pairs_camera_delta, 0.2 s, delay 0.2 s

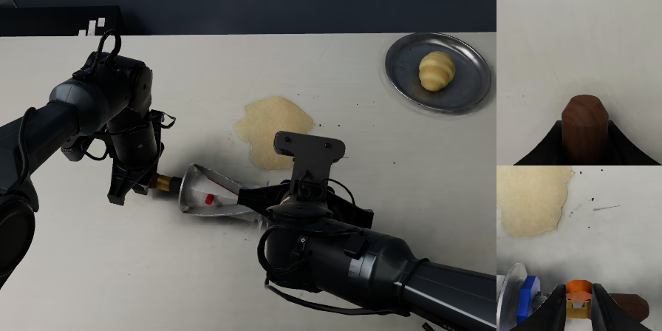R 81 42 592, 17 -11 98, 97 17 -15, 17. L -167 23 684, -6 57 82, 24 -79 56, 27. Camera 640, 0 -49 -87

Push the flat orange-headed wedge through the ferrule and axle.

R: position x=+1 y=+3 z=+6 rotation rx=+0.1 ry=+0.4 rz=-0.5 grip=-17 | L: position x=-1 y=+4 z=-2 rotation rx=-1.6 ry=+0.0 rz=-0.1 grip=-27
